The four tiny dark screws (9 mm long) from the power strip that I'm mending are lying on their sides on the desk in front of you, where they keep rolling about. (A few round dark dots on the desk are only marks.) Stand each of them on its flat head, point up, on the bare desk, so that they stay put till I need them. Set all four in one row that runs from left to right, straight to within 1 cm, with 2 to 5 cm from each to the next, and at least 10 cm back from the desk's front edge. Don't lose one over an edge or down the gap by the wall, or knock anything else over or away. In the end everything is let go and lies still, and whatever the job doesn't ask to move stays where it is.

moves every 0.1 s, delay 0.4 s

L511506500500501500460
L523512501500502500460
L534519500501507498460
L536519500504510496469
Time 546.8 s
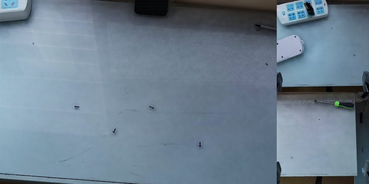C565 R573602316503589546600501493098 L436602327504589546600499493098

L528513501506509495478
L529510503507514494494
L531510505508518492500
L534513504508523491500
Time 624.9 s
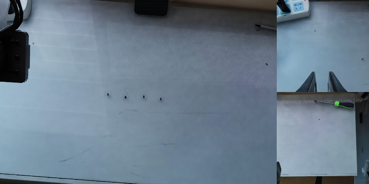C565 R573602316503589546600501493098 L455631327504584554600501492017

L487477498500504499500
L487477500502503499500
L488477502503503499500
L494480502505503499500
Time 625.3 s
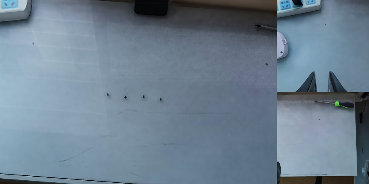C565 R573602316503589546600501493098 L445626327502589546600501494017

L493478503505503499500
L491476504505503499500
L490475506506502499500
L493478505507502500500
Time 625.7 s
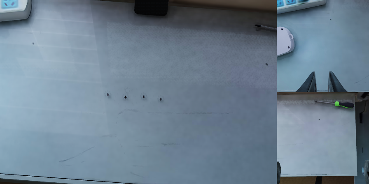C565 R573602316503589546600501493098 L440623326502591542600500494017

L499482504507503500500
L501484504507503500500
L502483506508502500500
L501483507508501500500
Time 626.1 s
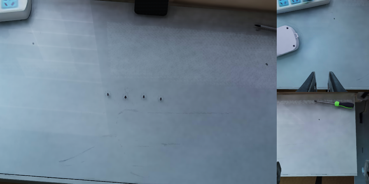C565 R573602316503589546600501493098 L436621326502591540600500494017

L501483507508501499500
L501482507508501499500
L501482508509501500500
L501483508509501500500
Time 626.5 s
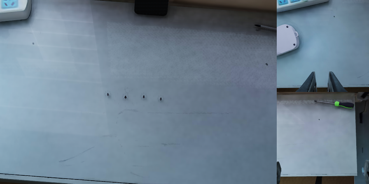C565 R573602316503589546600501493098 L436621325503592539600500493017

L501483508509501500500
L501483508509501500500
L501483508509501500500
L501483508509501500500
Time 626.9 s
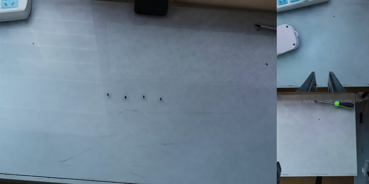C565 R573602316503589546600501493098 L436621325504592539600499492017

L501483508509501500500
L501484507508500500500
L500486506507500500500
L500490504505500500500
L500494502503500500500
L500495502
L500495502503500500500
L500495502
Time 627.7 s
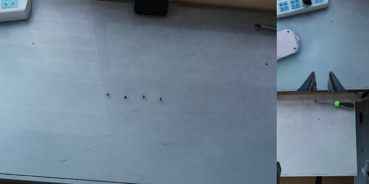C565 R573602316503589546600501493098 L436618326504590544600499492017

L499495502
L499495502
L499495502
L500495502
L500495502
L500496502
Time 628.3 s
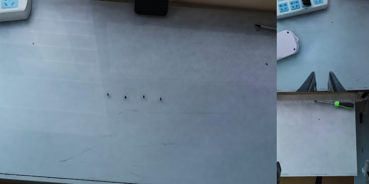C565 R573602316503589546600501493098 L437618326505590544600499492017

L500495502
L500496502
L500496501
L500496501
L500496501
L500496501
L500496501
L500496501
L500498501
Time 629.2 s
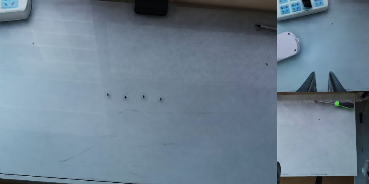C565 R573602316503589546600501493098 L436617326505589545600499492017

done
